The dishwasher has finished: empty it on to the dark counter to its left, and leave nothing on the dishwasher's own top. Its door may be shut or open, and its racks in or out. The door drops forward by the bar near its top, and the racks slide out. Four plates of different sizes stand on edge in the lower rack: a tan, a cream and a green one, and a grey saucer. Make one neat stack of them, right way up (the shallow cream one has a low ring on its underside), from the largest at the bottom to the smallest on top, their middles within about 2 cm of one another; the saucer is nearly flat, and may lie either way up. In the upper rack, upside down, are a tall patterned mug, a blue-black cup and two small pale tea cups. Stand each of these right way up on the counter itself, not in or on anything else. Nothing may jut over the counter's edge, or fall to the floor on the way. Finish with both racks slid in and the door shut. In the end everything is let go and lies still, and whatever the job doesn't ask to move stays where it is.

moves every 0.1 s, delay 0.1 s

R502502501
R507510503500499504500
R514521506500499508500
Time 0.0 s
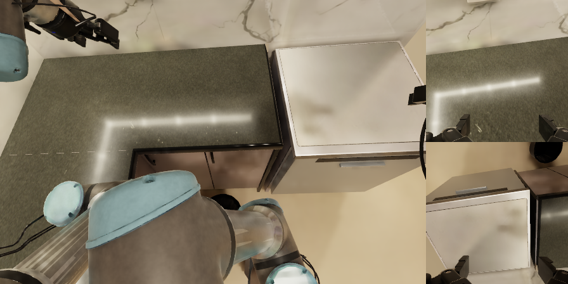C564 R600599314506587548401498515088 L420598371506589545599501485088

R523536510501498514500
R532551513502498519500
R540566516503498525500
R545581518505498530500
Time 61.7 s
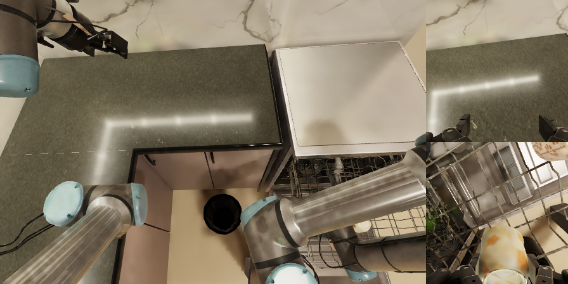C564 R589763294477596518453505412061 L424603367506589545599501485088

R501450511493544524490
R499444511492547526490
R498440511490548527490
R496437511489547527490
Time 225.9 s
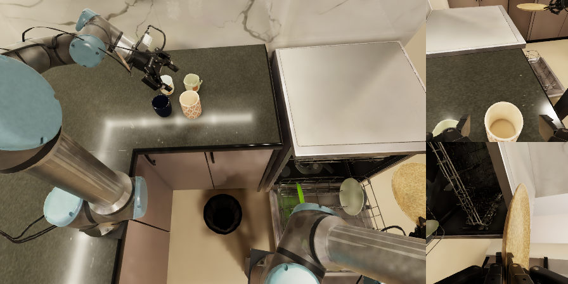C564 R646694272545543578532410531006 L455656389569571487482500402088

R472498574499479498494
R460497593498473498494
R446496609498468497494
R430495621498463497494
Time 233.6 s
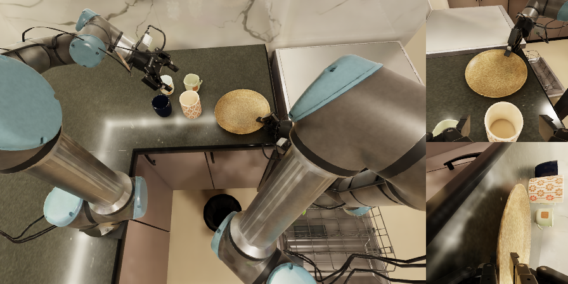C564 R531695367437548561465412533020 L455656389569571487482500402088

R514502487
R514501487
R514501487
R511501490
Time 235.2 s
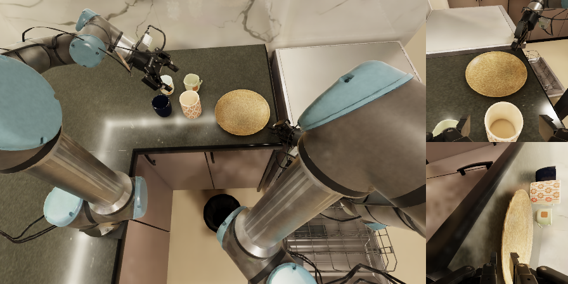C564 R541693357437548561465412533020 L455656389569571487482500402088

R502499498
R501499499
hold
hold
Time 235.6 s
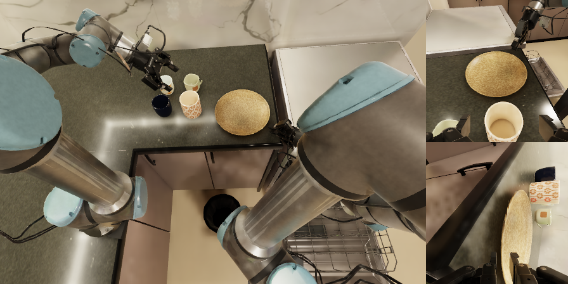C564 R542693357437548561465412533020 L455656389569571487482500402088

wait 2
R508500500501502500500
R531499497503507500500
R564496491506515500500
R599494480509524500500
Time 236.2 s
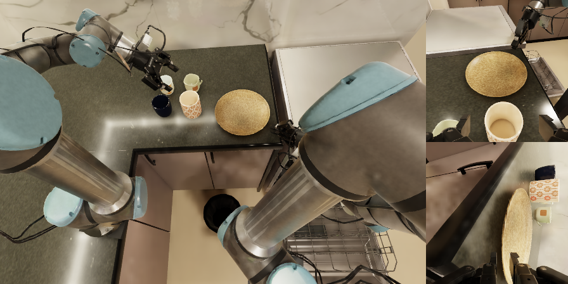C564 R544692357438547563466412533020 L455656389569571487482500402088

R629492466511531499500
R608493469509526499500
R619492457510530497500
R621491445511532496500
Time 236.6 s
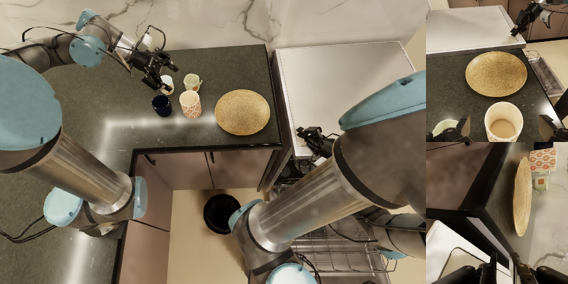C564 R570691350454542578472409532020 L455656389569571487482500402088

R596493454508526496500
R596492446509527496500
R585493446508524496500
R570494452506520496500
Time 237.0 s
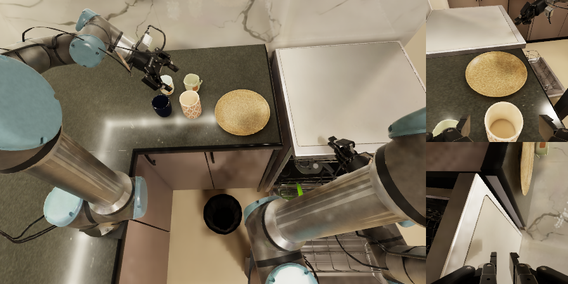C564 R595689338475537590477408531020 L455656389569571487482500402088

R549496465504515497500
R530498478502509498500
R516499488501505499500
R507500494
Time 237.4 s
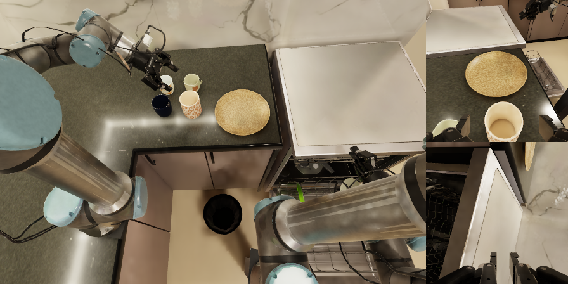C564 R609687328489534593478407531020 L455656389569571487482500402088

R503500497
hold
hold
hold
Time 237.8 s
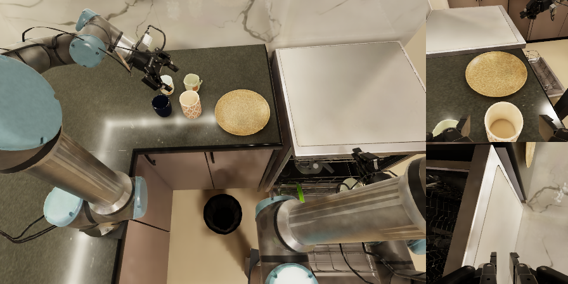C564 R610687327490534594479407531020 L455656389569571487482500402088

R503504500500499499500
R511513499498498495500
R525528497495495490500
R542547494492492483500
R559568491488489476500
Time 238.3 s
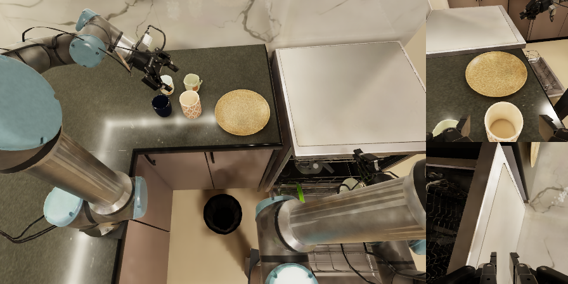C564 R614691326490536593473409533020 L455656389569571487482500402088

R573590488485486469500
R585612484482483464500
R568592487485486471500
R572606484483485469500
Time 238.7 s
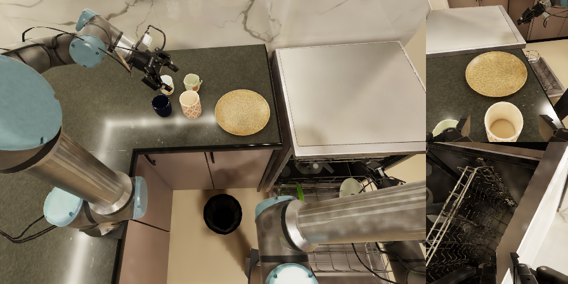C564 R629709323490548587452421538020 L455656389569571487482500402088

R575620481482483466500
R559598484485486473500
R564615480483484470500
R565627476481482468500
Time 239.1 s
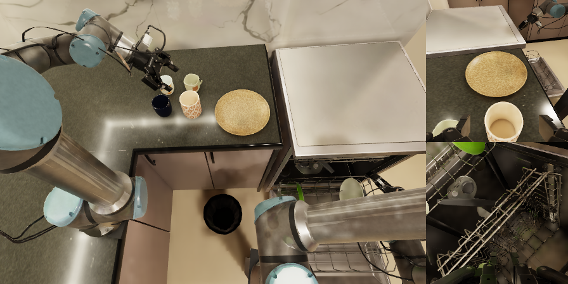C564 R647738318495564577427445540020 L455656389569571487482500402088

R551603481484486474500
R552615477482484472500
R548620475481484471500
R537596480484487477500
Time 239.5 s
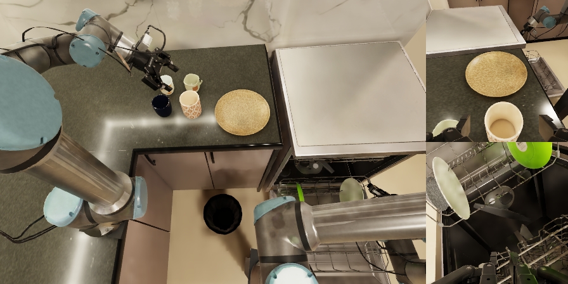C564 R659762313501574567413467537020 L455656389569571487482500402088

R535601478483486477500
R530598477483486478500
R526596476483487479500
R521586478485488481500
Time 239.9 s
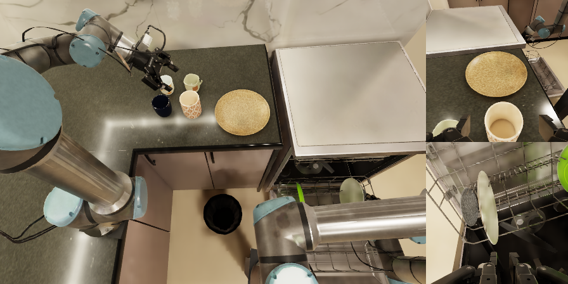C564 R668787307509582557405490529020 L455656389569571487482500402088

R514566483488491485500
R509543489492494490500
R504525494495496494500
R502513498498498497500
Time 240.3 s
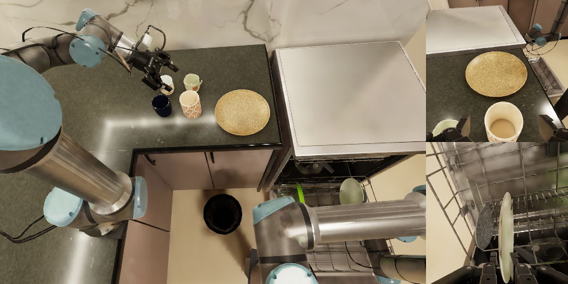C564 R672805302516586548403506522020 L455656389569571487482500402088

R501506500
R500503501
R500501501
hold
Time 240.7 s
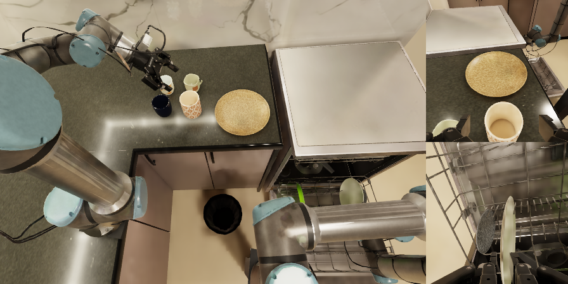C564 R673807302516586547402507521020 L455656389569571487482500402088

hold
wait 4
R502504502500500501521
R503508505500500501521
R504511508500500501521
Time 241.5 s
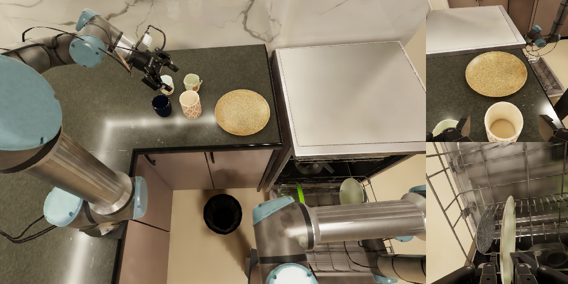C564 R673807302516586548402507520020 L455656389569571487482500402088

R503511507500500501521
R503511507500500501507
R502511506
R502512506
